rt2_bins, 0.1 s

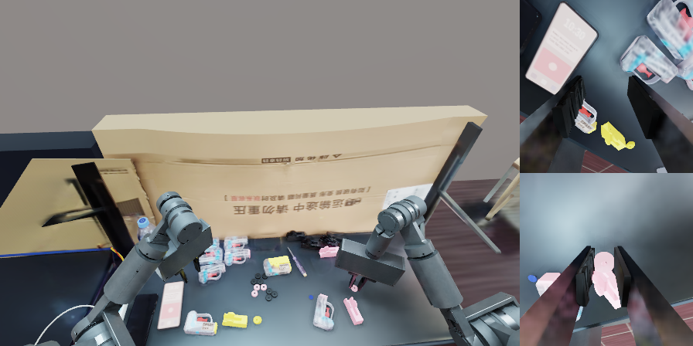R 462 -304 55, 0 5 -100, -36 -93 -4, 18. L 474 208 101, 0 0 -100, 74 -67 1, 40. Base. Camera 57 1 806, 80 0 -61, 0 -100 1

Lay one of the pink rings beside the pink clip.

0 119 113 129 124 128 137 213 128 128 128 128 128 128 151 128 128 128
